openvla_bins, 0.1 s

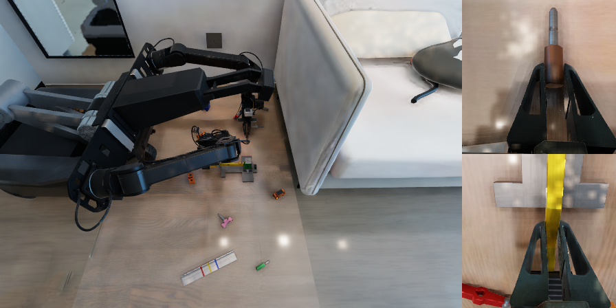R -62 51 1141, 23 60 76, 2 78 -62, 10. L 91 -119 1314, 1 100 -4, -100 1 -2, 15. Camera 980, 1 -61 -79

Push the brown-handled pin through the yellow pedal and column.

128 128 128 128 128 128 0 128 128 128 128 127 128 0
